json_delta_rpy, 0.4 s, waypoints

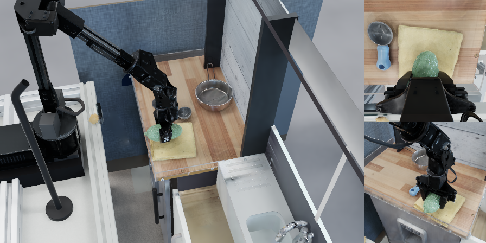R 234 -48 38, -1 0 -100, -3 -100 0, 39. Camera 121 -704 814, 16 65 -75, 97 -24 0

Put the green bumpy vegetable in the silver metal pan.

{"arm": {"position": {"x": 74.3, "y": 46.2, "z": 39.1}, "rotation": {"roll": -0.8, "pitch": -1.7, "yaw": 0.1}, "grip": 0.47}}
